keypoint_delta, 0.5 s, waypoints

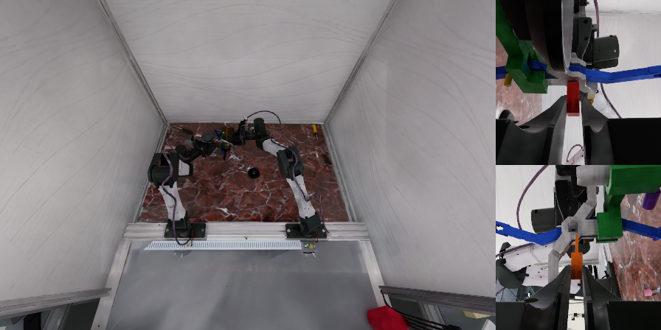R -94 812 644, -100 7 -1, 7 100 -2, 10. L -177 813 615, 71 -3 71, -6 -100 2, 11. Camera 964, 1 86 51, 100 -1 0

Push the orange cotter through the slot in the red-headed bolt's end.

R499496501501502506498483509 L499497506505517497503495497
